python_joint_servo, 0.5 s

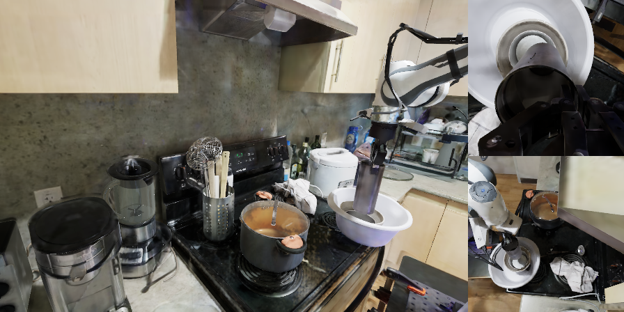R joints -17 -27 -13 -145 -6 116 -47, 335 -199 303, -2 3 -100, -33 94 3, 7. Camera 206 675 574, 63 -71 -31, -74 -67 3
arm.servo_j([-0.291, -0.472, -0.232, -2.526, -0.105, 2.033, -0.815])
arm.gripper.move(0.007)

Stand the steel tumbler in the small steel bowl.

arm.servo_j([-0.291, -0.481, -0.242, -2.523, -0.127, 2.054, -0.824])
arm.gripper.move(0.000)
